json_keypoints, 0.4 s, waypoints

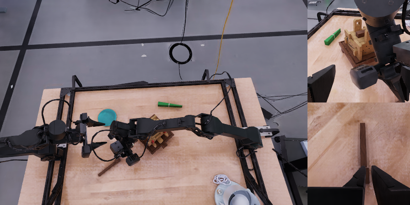R -35 166 61, -41 56 -72, 82 57 -2, 5. L 41 208 175, 15 -91 -38, -99 -16 1, 78. Camera -231 -5 996, 44 -1 -90, -6 -100 -1
{"right": {"points": [14.7, 98.9, 147.3, -45.2, 158.7, 61.3, -24.6, 173.1, 60.7]}, "left": {"points": [24.0, 317.3, 220.4, -7.1, 199.6, 175.6, 90.0, 215.5, 174.5]}}

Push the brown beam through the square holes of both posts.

{"right": {"points": [69.9, 68.1, 210.6, -10.7, 129.3, 141.5, 31.7, 153.3, 131.2]}, "left": {"points": [-3.6, 304.4, 220.0, -29.8, 204.0, 150.4, 35.5, 221.0, 135.7]}}
